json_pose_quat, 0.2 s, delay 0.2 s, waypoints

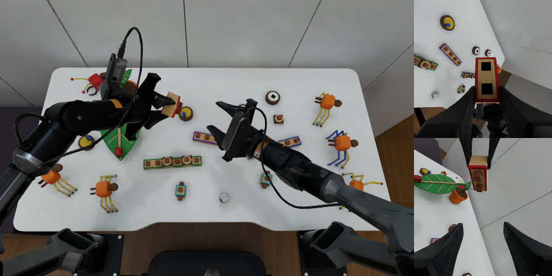R 294 -37 265, 68 70 -23, 59 -32 74, 61. L 302 85 306, 39 -64 -66, 51 -45 74, 31. Camera -1 -1 854, 38 -1 -93, -2 -100 1
{"right": {"position": [0.294, -0.037, 0.265], "rotation": [0.021, 0.528, 0.581, 0.619], "gripper": 0.061}, "left": {"position": [0.302, 0.085, 0.306], "rotation": [0.408, 0.847, 0.333, 0.070], "gripper": 0.031}}

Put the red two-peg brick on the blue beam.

{"right": {"position": [0.286, -0.019, 0.287], "rotation": [-0.006, 0.502, 0.566, 0.654]}, "left": {"position": [0.303, 0.067, 0.307], "rotation": [0.420, 0.837, 0.349, 0.035], "gripper": 0.000}}
